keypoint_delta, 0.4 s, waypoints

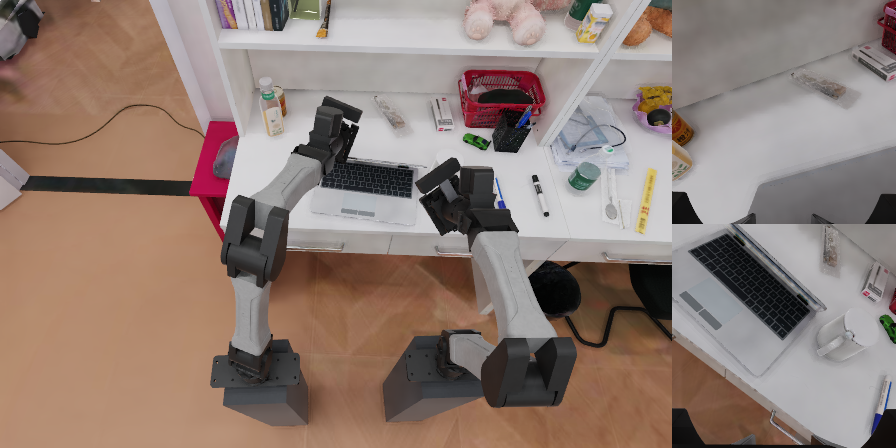R 260 776 484, -15 71 69, 82 -30 49, 46. L -4 782 703, 23 50 84, 92 18 -36, 46. Camera 959, 0 86 51, 100 0 0

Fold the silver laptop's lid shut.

R509527489501512480475506495 L488539471502537466524502500
